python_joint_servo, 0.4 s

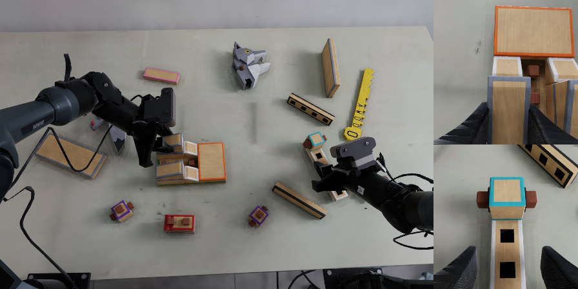R joints -13 91 -12 -45 -31 17, 278 -282 54, 67 23 -71, 32 -95 0, 52. L joints -17 112 -65 -40 48 97, 322 90 78, 0 -49 -87, -100 -5 2, 31. Camera 4 0 717, 44 -3 -90, -2 -100 2
right.servo_j([-0.218, 1.587, -0.212, -0.783, -0.548, 0.293])
right.gripper.move(0.052)
left.servo_j([-0.302, 1.949, -1.128, -0.704, 0.833, 1.690])
left.gripper.move(0.031)

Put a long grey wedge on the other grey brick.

right.gripper.move(0.054)
left.servo_j([-0.298, 1.938, -1.104, -0.729, 0.806, 1.716])
left.gripper.move(0.000)
